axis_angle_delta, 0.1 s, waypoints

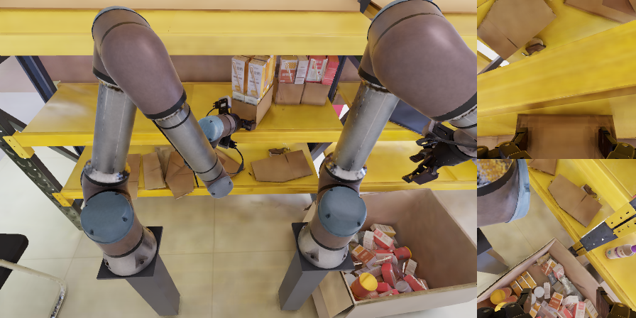R 130 -549 109, 33 13 -94, 78 -60 19, 75. L 483 -69 29, 78 -41 -48, 46 89 0, 81. Camera -334 -3 660, 68 -4 -73, -4 -100 2

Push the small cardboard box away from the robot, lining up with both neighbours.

right position: 0.1 0.1 0.1; rotation: 0.04 0.03 -1.00 0.3; gripper: 7.6
left position: 0.7 -0.5 0.2; rotation: -0.11 -0.25 0.96 1.3; gripper: 8.0
